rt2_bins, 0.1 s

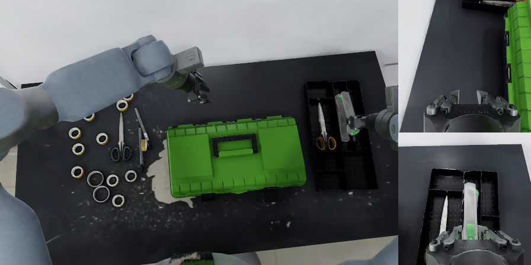R 429 -501 81, 38 -1 -93, -3 -100 0, 28. L 543 -88 98, 4 -46 -89, -100 -8 0, 34. Camera 145 -18 1014, 30 -3 -95, -11 -99 0

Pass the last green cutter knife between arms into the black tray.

0 127 128 128 128 128 128 255 128 128 128 128 128 128 172
